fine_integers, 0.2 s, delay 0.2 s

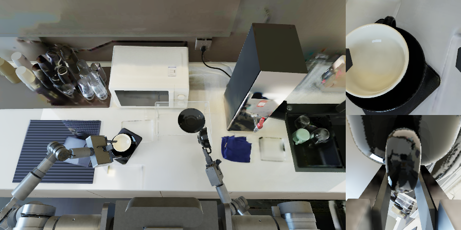R 358 -179 215, 89 38 25, 37 -29 -88, 15. L 391 284 137, 30 -60 -74, -93 -35 -10, 80. Camera 25 -20 1368, 42 0 -91, 1 -100 0
35764,-17862,21463,-13530,5208,-13354,1526,39090,28442,13700,21581,-15522,9087,7971

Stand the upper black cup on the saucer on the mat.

37498,-17443,22201,-12090,6909,-11708,0,39075,28435,13710,21572,-15545,9076,7996
